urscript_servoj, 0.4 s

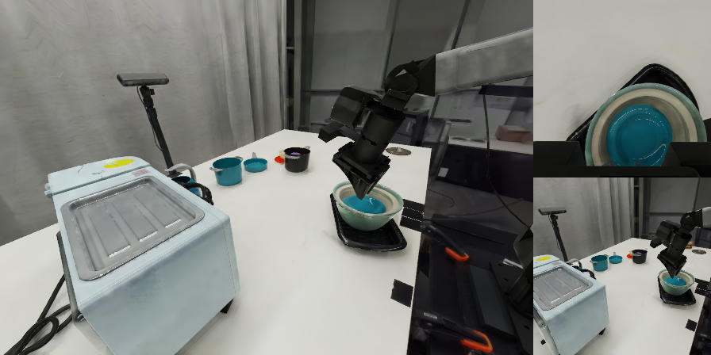R joints -3 90 76 -58 14 13, 302 -46 123, 28 -26 -92, -33 -93 16, 26. Camera 265 423 388, 50 -73 -46, -84 -54 -5
servoj([-0.0471, 1.5668, 1.3222, -1.0175, 0.2449, 0.2214])
rq_move(166)

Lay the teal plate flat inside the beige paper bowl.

servoj([-0.0220, 1.5761, 1.6917, -1.3342, 0.2460, 0.2457])
rq_move(163)
